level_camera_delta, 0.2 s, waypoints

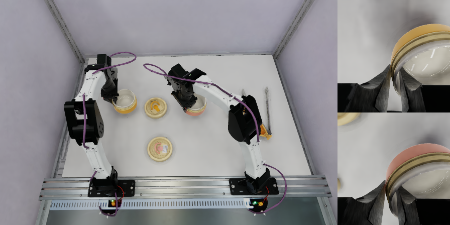R 59 882 518, -14 97 19, 82 0 58, 16. L -291 880 567, -3 97 24, 100 1 5, 12. Camera 968, -2 87 49, 100 2 0

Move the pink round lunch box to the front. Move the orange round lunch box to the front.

R473476429507497505484 L525477425509510499488
